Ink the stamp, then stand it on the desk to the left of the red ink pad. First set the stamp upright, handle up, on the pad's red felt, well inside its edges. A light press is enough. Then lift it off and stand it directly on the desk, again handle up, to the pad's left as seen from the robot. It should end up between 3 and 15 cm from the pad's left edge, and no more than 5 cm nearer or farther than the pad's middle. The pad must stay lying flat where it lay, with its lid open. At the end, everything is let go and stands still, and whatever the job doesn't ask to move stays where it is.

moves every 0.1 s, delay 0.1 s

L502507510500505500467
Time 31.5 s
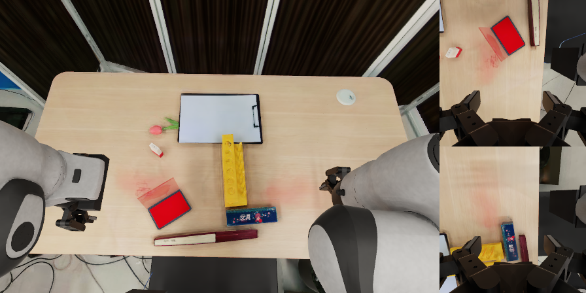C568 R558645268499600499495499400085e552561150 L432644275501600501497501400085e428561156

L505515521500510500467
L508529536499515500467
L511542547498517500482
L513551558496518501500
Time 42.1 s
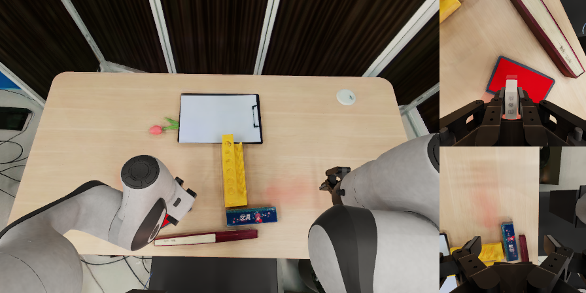C568 R558645268499600499495499400085e552561150 L463700280500600499444499417015e435554206

L487501497501503500490
L488502499501503500490
L490503499501503500490
L490505500501503500490
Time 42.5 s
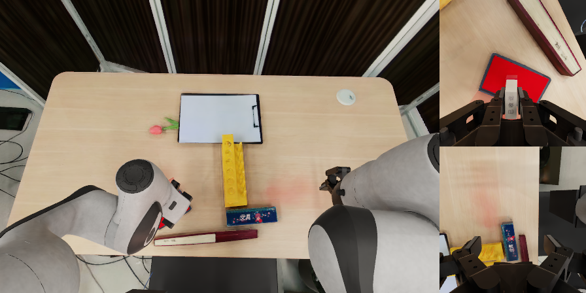C568 R558645268499600499495499400085e552561150 L461701279500600499444499417015e434554206

L491505500501503500490
L492504501501503500490
L493503502500503500490
L494502503500503500490
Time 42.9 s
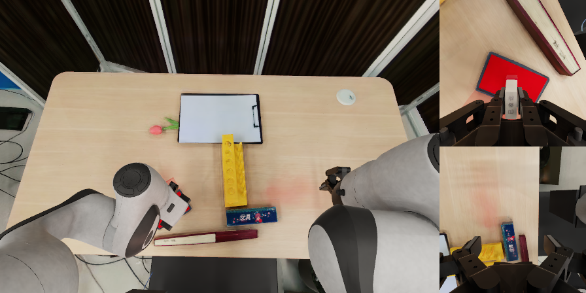C568 R558645268499600499495499400085e552561150 L460702278500600500444500417015e434554206

L495502504500503500490
L495502504500503500490
L496502503
L498502502
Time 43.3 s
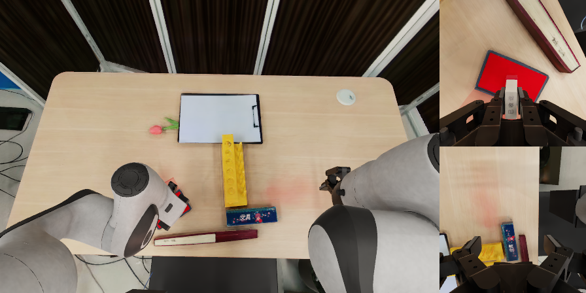C568 R558645268499600499495499400085e552561150 L459702278500600500443500418015e434554206

L500502501
L502502501
L503502500
L502502500
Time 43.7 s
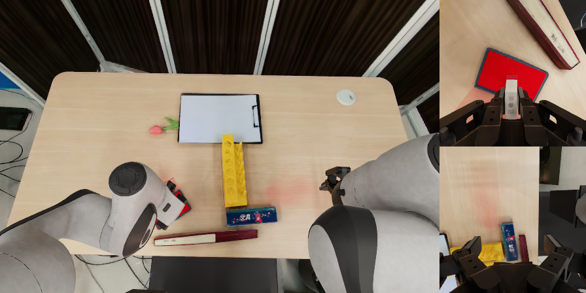C568 R558645268499600499495499400085e552561150 L458702279500600500442500419015e434554206

L501502501
hold
hold
hold
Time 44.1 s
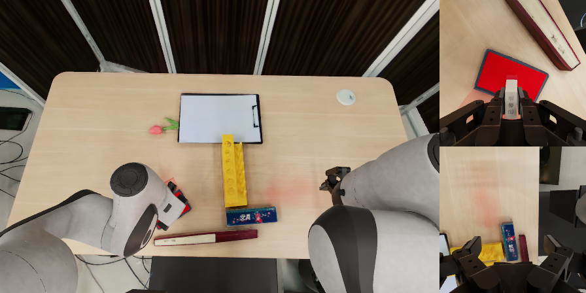C568 R558645268499600499495499400085e552561150 L458703279500600500441500419015e434554207

L501499502
L501499501
hold
hold
hold
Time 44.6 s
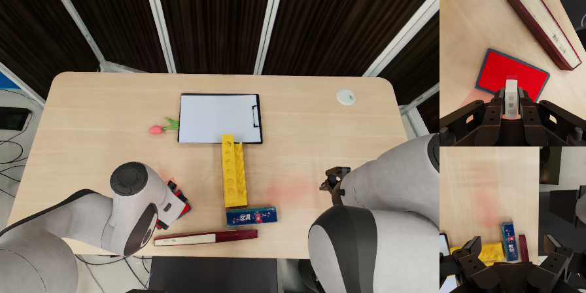C568 R558645268499600499495499400085e552561150 L458703279500600500442500419015e434554207

hold
L500505500
L500510500
L500513500
L501513500
L501513501
L501511501
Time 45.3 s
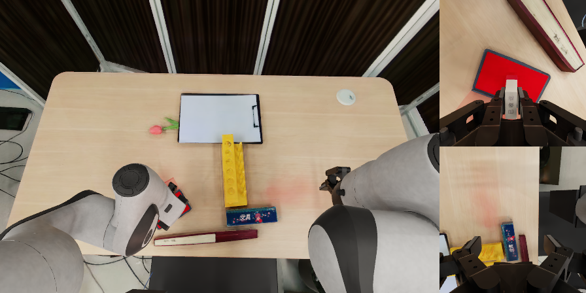C568 R558645268499600499495499400085e552561150 L458706279500600499442500419015e435555210

L501510502
L501508502
L500507502
L500505501
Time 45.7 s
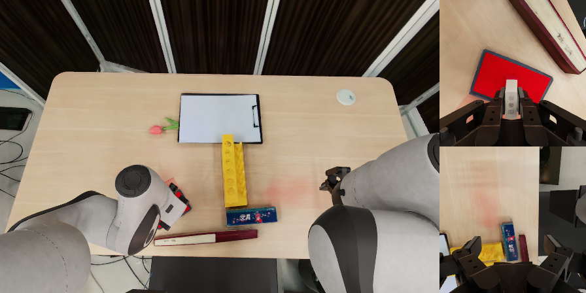C568 R558645268499600499495499400085e552561150 L458708279500600499442500419015e436556213

L500505501
L500505500
L500505500
L500505500
L500505500
L500505500
L500505500
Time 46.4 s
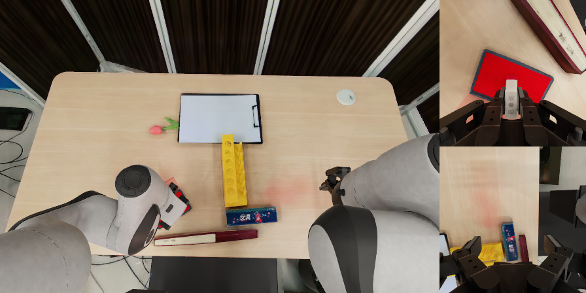C568 R558645268499600499495499400085e552561150 L458708279500600500442500419015e436556213

L500505499
L499505499
L499505499
L499505499
L499505499
L499495498
L498485496
L489476484
L480468472
L469465464
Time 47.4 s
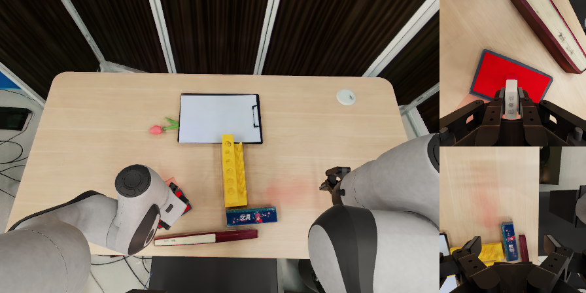C568 R558645268499600499495499400085e552561150 L458708279500600499442499419015e436555212

L460465459
L455468457
L465475465
L462480473
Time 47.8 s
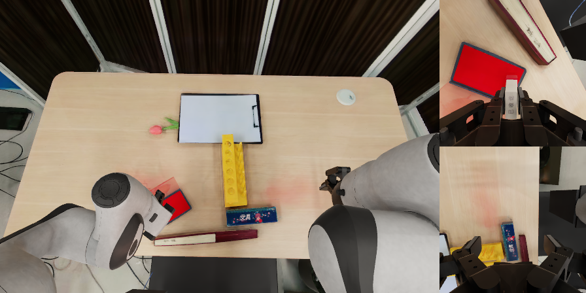C568 R558645268499600499495499400085e552561150 L450703272500600498443498418015e432553201

L459485481502503500490
L451488485501503501490
L449493495
L450496504
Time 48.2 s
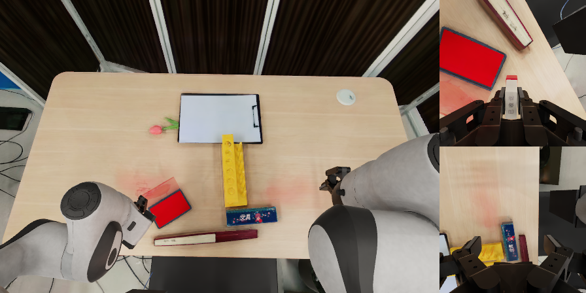C568 R558645268499600499495499400085e552561150 L437700268500600499443500418015e428552192

L454499511
L468499511501503501490
L472506517500503501490
L476511521500503501490
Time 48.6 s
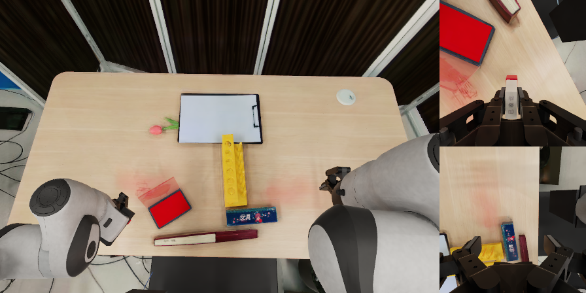C568 R558645268499600499495499400085e552561150 L426700270501600500444501417015e426552192

L477515523499503501490
L480514520499503501490
L485516516499503501490
L490515512
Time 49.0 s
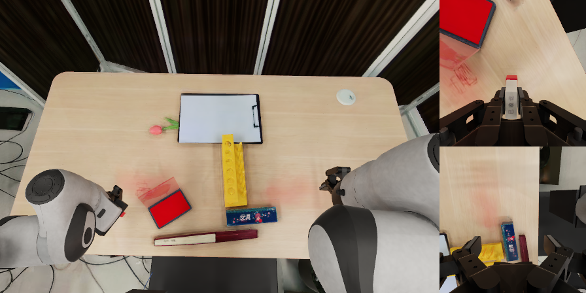C568 R558645268499600499495499400085e552561150 L419703277500600500443500418015e426553203

L494513509
L496511506
L497506505
L499505503
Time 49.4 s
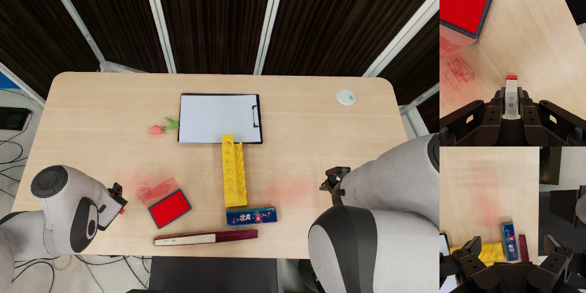C568 R558645268499600499495499400085e552561150 L417708279499600500443499418015e426555211

L500505503
L501505502
L502504501
L502504501
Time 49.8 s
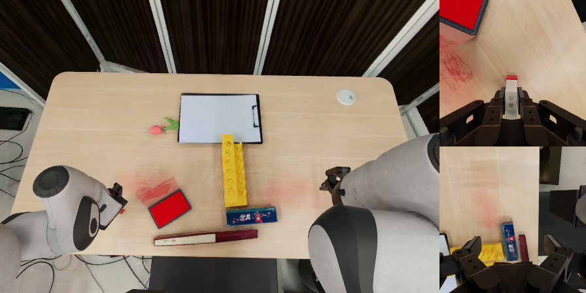C568 R558645268499600499495499400085e552561150 L416710279499600500443499418015e426556215

L503503501
L503503501
L503503501
L503503501
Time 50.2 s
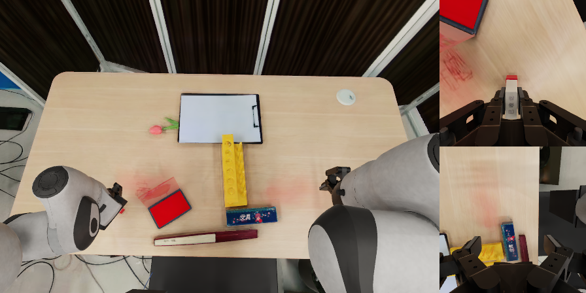C568 R558645268499600499495499400085e552561150 L416710280500600500443500418015e426556215

L503503501
L503503500
L503503500
L503503500
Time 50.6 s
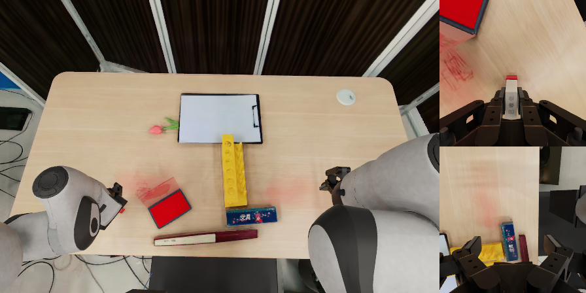C568 R558645268499600499495499400085e552561150 L416710280500600500442500418015e427556215

L503503500
L503503500
L503503500
L503503500
L503503500
L503502500499501500540
L503502500499501500540
L503501499499501500540
L502499500500501500540
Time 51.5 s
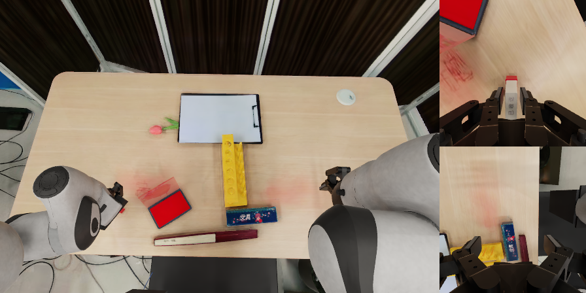C568 R558645268499600499495499400085e552561150 L416711280500600500442500418031e427556216

L501487501500500500540
L500475501501500500536
L500457501501500500524
L501440499501500500512
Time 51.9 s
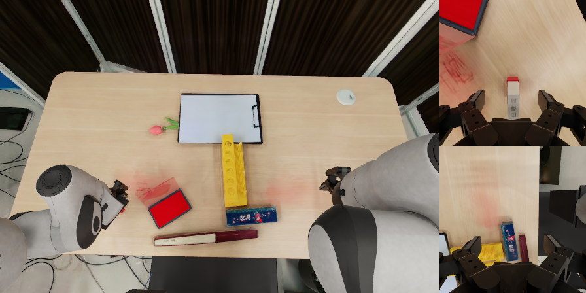C568 R558645268499600499495499400085e552561150 L417711280499600499441499419079e427556215

L501433497
L500433494
L498449491
L496466489
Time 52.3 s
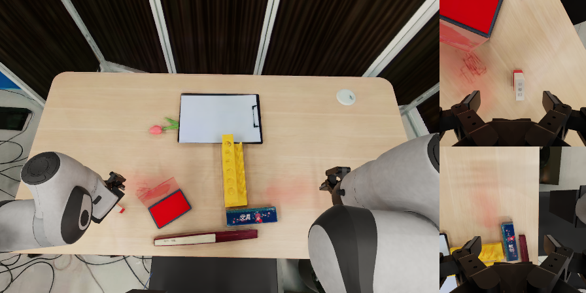C568 R558645268499600499495499400085e552561150 L418700283500600499441499419085e426553204

L494480487
L494489486
L494491486
L495490489
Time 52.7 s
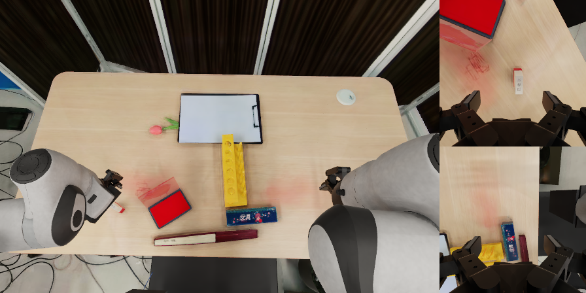C568 R558645268499600499495499400085e552561150 L418694282501600499441500419085e425553197

L497488494
L499487499
L501489502
L501493503
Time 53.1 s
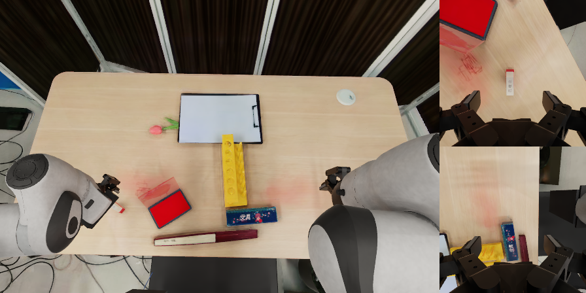C568 R558645268499600499495499400085e552561150 L417692279500600499442499419085e425553193

L501497503
L500501502
L500503501
L500503501
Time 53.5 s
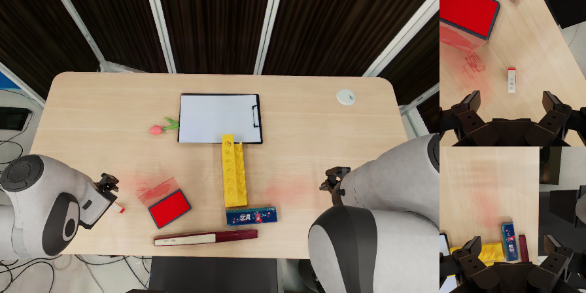C568 R558645268499600499495499400085e552561150 L417690279500600501442501419085e424553190

L500503501
L500503502
L500503502
L500503502
L500503502
L500503502
L500503502
L500502502
L500501503
L500500504
L500499504
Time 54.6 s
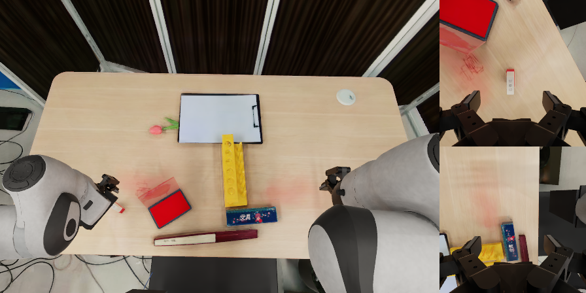C568 R558645268499600499495499400085e552561150 L417691279500600500442500419085e424553191

L500499503
L501500502
hold
hold
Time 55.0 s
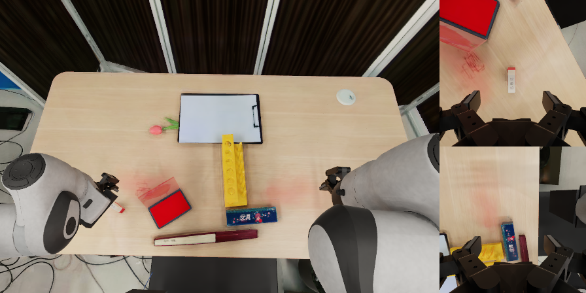C568 R558645268499600499495499400085e552561150 L417691280499600500442500419085e424553191

hold
hold
hold
hold
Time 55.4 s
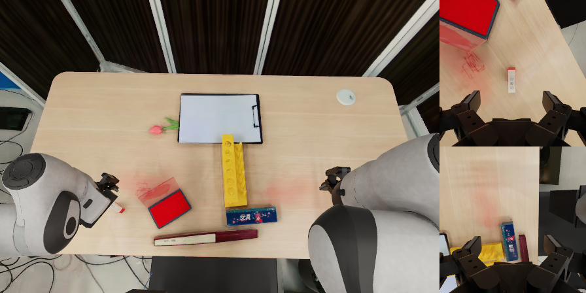C568 R558645268499600499495499400085e552561150 L417691280499600500442500419085e424553191

done
